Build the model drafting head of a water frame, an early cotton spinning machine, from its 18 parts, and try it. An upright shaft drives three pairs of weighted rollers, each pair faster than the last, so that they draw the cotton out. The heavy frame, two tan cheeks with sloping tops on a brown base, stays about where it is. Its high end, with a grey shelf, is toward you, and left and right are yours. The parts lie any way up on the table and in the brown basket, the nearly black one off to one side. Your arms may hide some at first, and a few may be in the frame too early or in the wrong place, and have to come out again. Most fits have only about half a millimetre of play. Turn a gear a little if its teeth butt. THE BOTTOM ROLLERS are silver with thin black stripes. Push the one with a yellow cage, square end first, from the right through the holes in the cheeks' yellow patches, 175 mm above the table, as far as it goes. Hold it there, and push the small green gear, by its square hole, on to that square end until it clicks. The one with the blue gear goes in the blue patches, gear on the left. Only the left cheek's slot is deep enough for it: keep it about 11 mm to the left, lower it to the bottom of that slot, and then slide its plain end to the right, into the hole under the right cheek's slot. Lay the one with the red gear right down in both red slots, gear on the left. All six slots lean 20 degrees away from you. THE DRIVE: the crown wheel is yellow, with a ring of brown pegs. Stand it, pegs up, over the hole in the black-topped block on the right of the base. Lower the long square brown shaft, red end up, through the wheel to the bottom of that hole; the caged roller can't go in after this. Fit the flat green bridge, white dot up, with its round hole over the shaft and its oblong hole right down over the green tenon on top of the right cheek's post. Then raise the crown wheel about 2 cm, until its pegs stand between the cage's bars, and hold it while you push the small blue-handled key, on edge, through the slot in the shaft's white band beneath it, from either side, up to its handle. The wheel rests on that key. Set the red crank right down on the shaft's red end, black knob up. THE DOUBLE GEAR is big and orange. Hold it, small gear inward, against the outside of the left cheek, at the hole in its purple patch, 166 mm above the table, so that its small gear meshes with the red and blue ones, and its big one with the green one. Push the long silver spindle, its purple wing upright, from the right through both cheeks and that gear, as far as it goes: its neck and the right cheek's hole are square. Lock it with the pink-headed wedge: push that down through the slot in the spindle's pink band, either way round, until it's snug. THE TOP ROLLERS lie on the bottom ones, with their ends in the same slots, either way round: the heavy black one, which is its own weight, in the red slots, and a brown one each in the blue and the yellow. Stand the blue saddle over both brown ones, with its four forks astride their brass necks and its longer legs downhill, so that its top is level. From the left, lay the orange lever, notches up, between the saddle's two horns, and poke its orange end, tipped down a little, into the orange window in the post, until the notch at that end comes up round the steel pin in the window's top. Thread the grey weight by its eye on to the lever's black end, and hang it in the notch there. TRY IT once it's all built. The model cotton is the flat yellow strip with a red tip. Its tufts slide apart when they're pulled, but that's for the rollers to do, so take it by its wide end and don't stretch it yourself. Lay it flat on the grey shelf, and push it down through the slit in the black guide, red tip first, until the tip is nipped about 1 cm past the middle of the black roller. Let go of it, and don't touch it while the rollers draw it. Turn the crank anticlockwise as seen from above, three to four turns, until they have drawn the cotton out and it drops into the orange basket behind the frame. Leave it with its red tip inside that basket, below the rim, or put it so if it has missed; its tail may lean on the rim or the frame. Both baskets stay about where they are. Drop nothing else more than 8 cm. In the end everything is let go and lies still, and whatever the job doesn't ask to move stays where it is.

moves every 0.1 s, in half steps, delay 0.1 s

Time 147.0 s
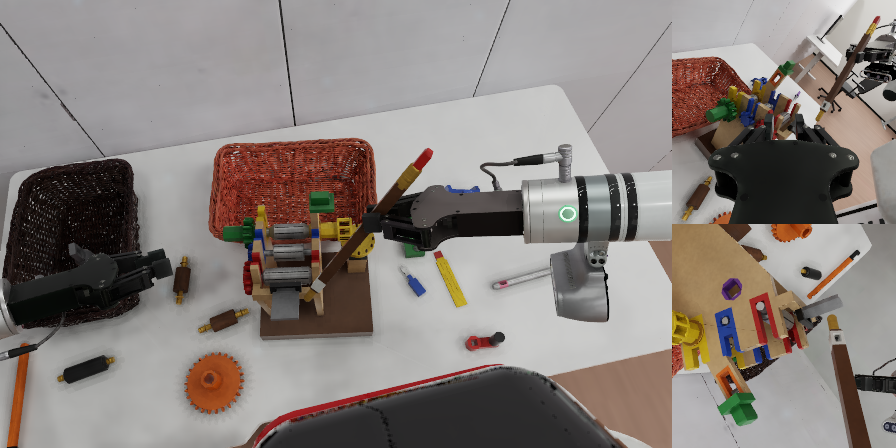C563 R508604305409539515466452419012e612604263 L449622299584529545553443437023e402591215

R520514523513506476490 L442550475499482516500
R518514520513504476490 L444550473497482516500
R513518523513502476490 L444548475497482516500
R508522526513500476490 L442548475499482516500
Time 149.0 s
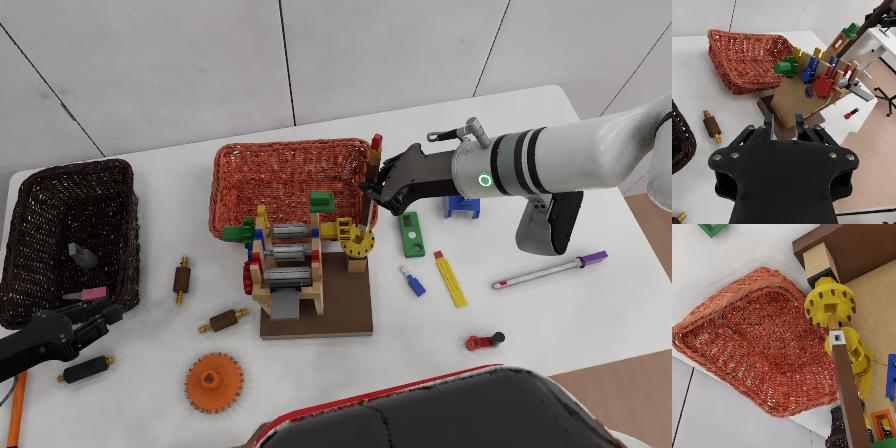C563 R508622327436570533454500411012e605590284 L431637291567543560574454451023e404592199

hold
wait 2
R496508499
R492516498
R490518498
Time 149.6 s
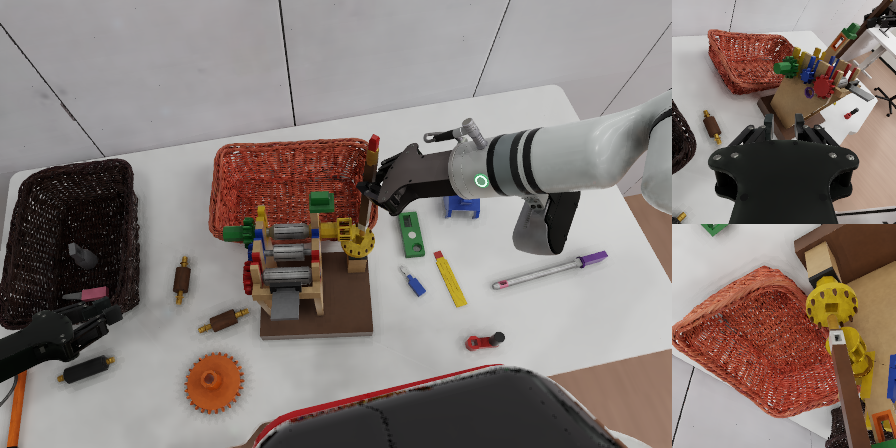C563 R508623327437570533454500411012e604591284 L431637291567543560574454451023e404592199

R492518500
R496522501
R498528500
R500532500
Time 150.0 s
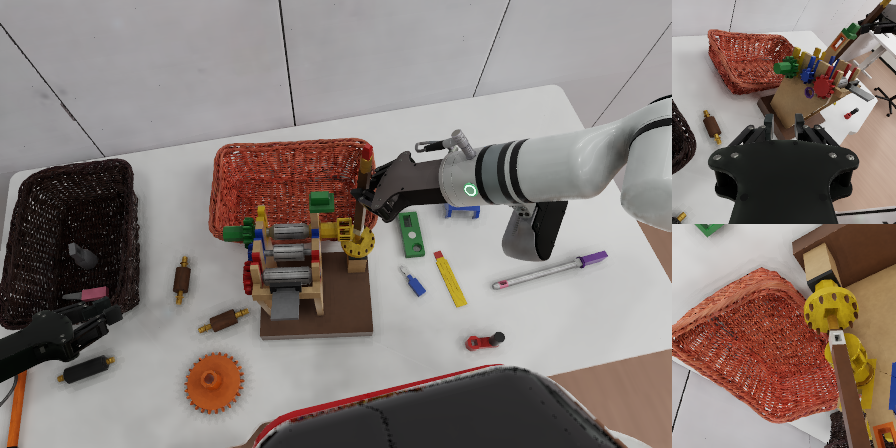C563 R507628327437570533454500411012e603594283 L431637291567543560574454451023e404592199

R500528500
R500518500
R500514500
R502516502
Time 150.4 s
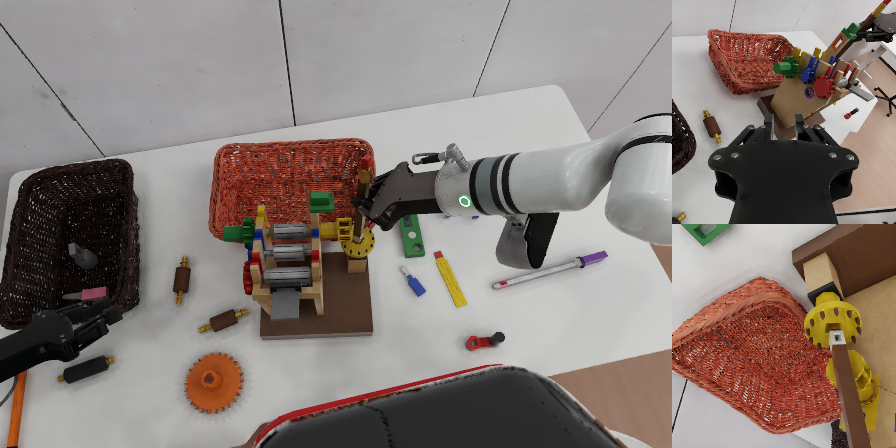C563 R507631327436570533454500411012e603596281 L431637291567543560574454451023e404592199

R502512500
R502510500
R500512500
R500510500
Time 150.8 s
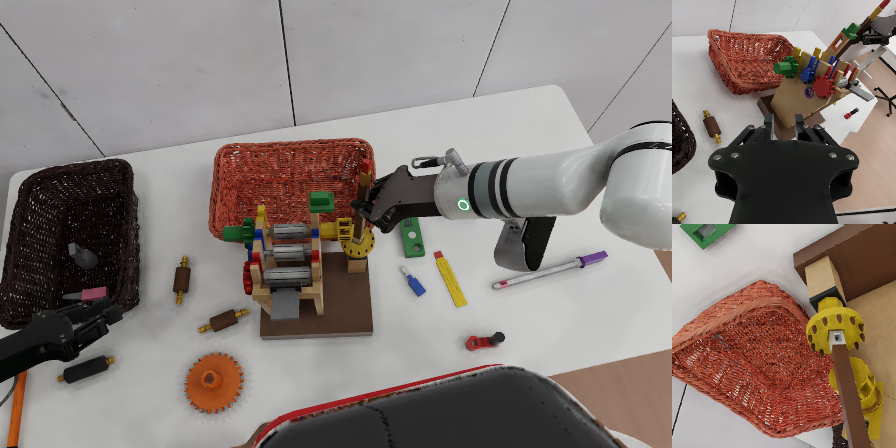C563 R507634327436570533454500411012e604598280 L431637291567543560574454451023e404592199

R500510500
R500514502
R500512500
hold
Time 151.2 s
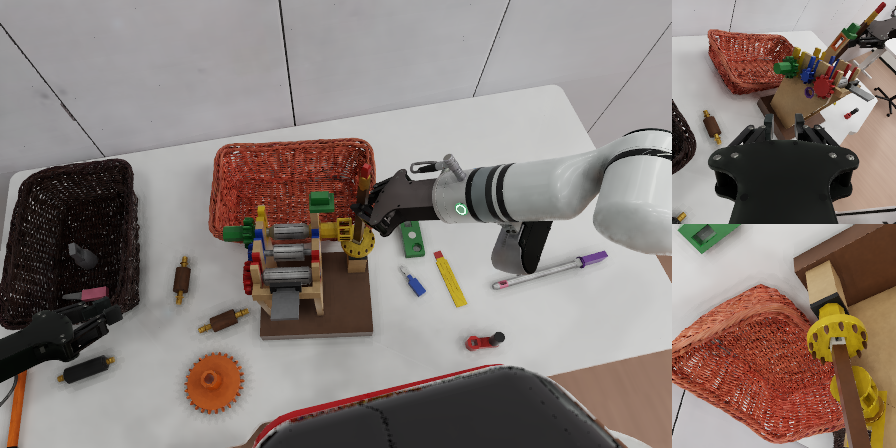C563 R507636327437570533454500411012e603599279 L431637291567543560574454451023e404592199

hold
hold
R500508500500500500507
R500518500
R502516500
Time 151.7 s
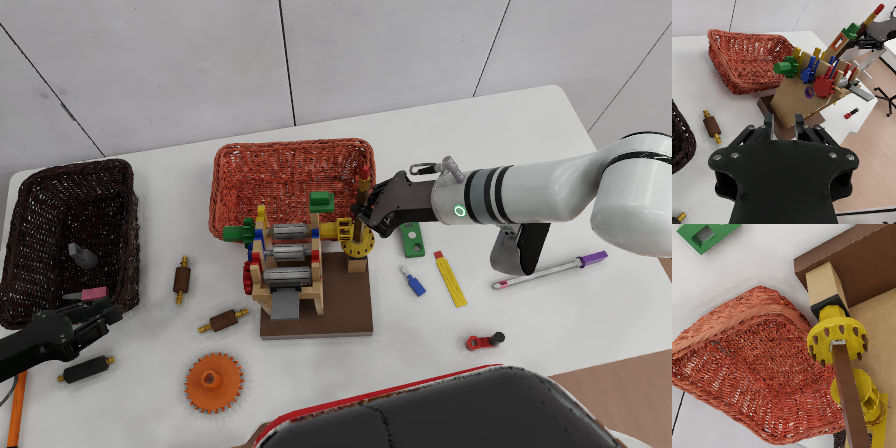C563 R507638327437570533454500411012e603600278 L431637291567543560574454451023e404592199

R502514500
R500514500
R500516500
R500514500
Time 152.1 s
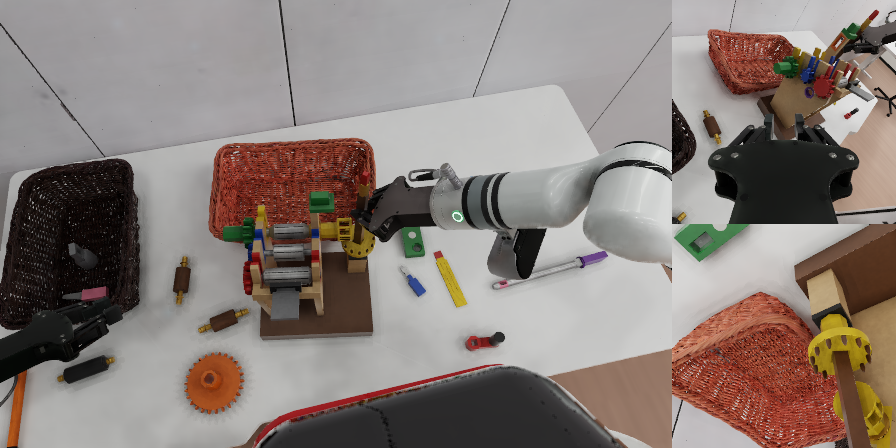C563 R507640327437570533454500411012e603601276 L431637291567543560574454451023e404592199

R500514500
R500516500
R500510500
R500504500
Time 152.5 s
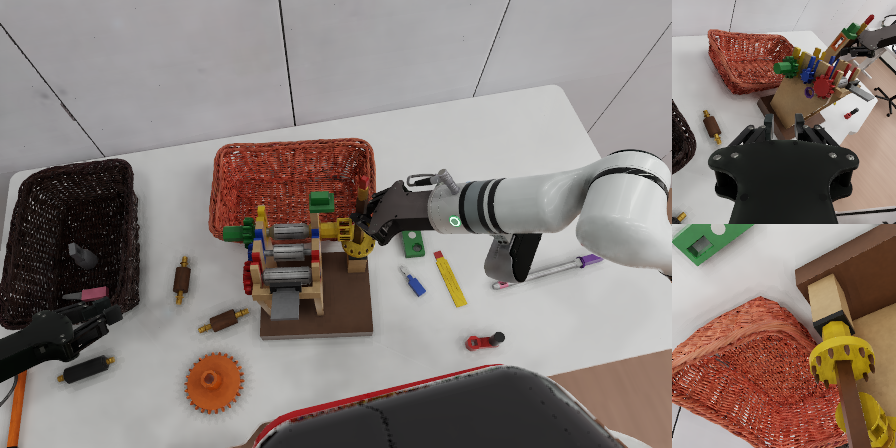C563 R507642327436570533454500411012e603602275 L431637291567543560574454451023e404592199

R502504498
R502504498
R502504498
R502504498
R502504498
R502504498
R502504498
R502504498
R502504498
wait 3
R502504498498500498514
R502504498498500498514
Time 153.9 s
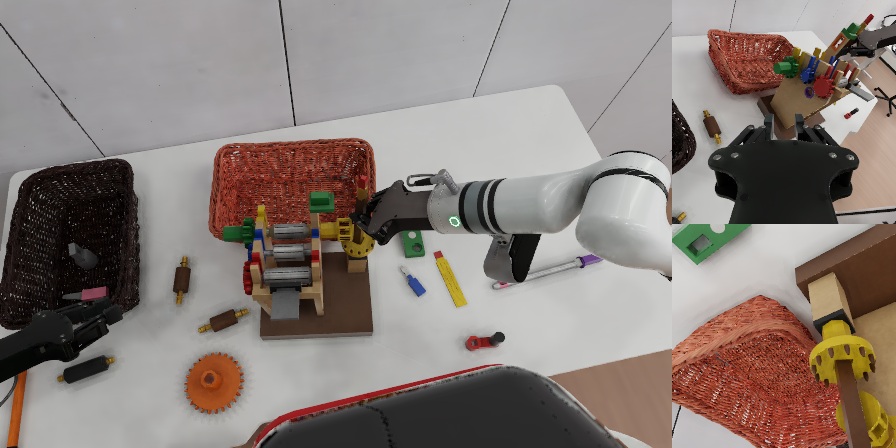C563 R507644327437571532454500411015e603603275 L431637291567543560574454451023e404592199

R498496502500500500510
R495492503
R497494503
R497496503
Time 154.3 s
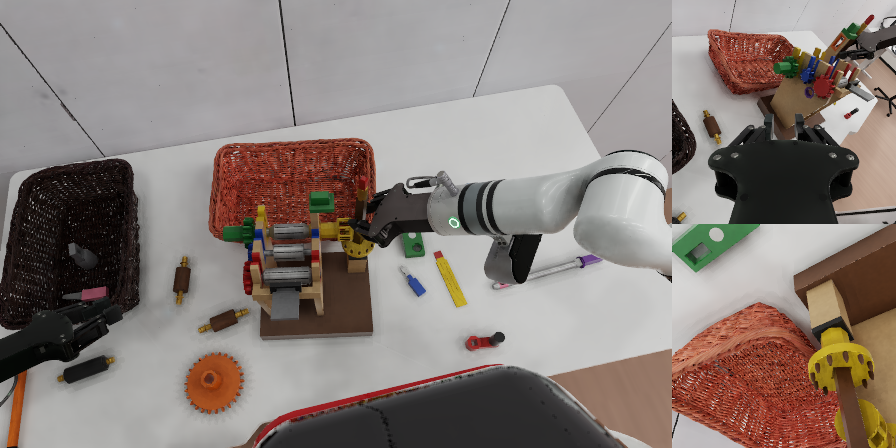C563 R507643327437571532454500411025e603602275 L431637291567543560574454451023e404592199

hold
R513492495
R525488489
R528490486
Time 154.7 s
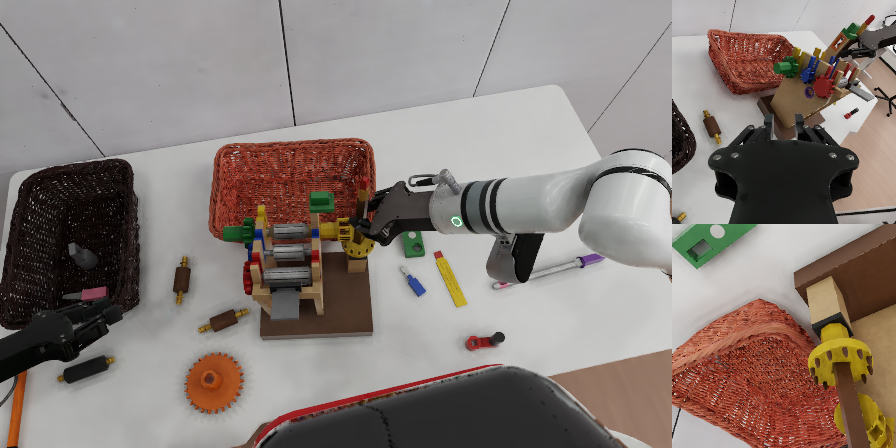C563 R509642326437570532454500411025e604602275 L431637291567543560574454451023e404592199

R518498492
R514498493
R514494493
R514494493
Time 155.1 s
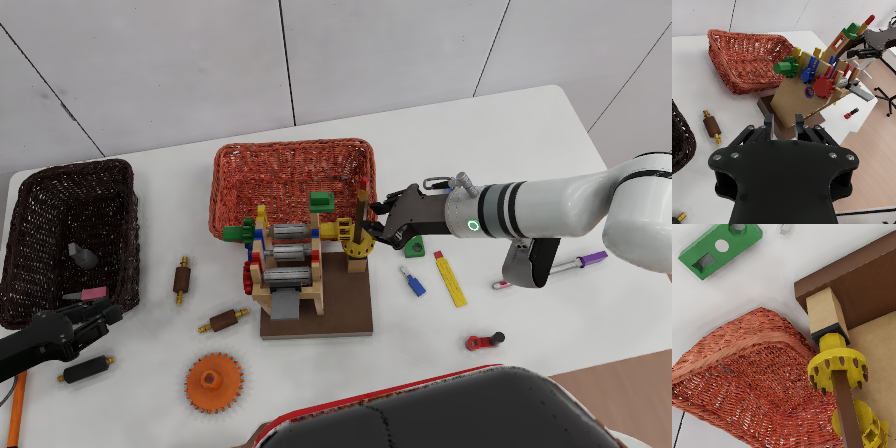C563 R512640324437570532454500411025e608601273 L431637291567543560574454451023e404592199

R514496493
R514496491
R514494493
R510498494
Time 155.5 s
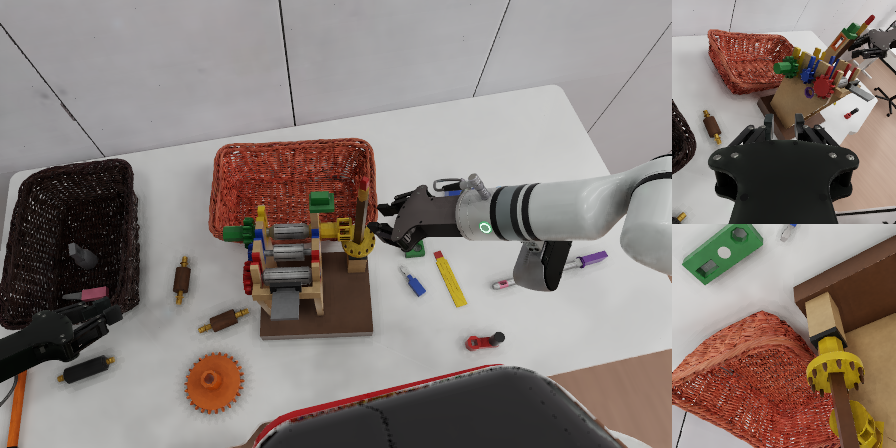C563 R514639323437570532454500411025e609600272 L431637291567543560574454451023e404592199

R505500497
hold
hold
hold
R513520507495514495526
